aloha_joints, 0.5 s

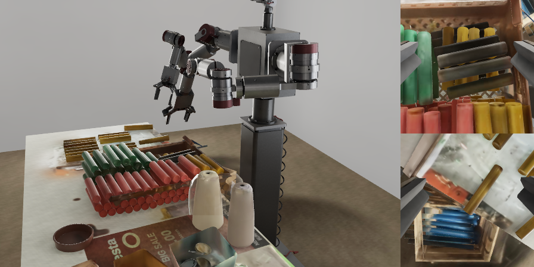R joints 113 -38 -70 -125 67 129 -4, 310 -473 256, 31 2 -95, 63 -76 19, 82. L joints 2 92 1 -73 -85 52 -7, 346 -102 268, 4 -53 -85, -100 -6 0, 81. Camera 894 1739 911, -32 -88 -34, -94 34 0
[0.028, 1.610, 0.020, -1.281, -1.478, 0.908, -0.121, 0.98, 1.969, -0.662, -1.213, -2.174, 1.162, 2.252, -0.070, 1.00]

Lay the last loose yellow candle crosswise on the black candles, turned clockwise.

done
